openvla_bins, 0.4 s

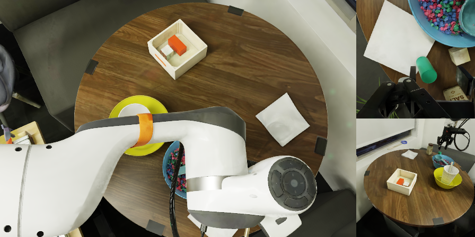R 144 184 698, -1 30 95, 26 -92 29, 59. Camera 827, 0 -31 -95

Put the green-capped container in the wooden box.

131 136 130 128 129 132 168
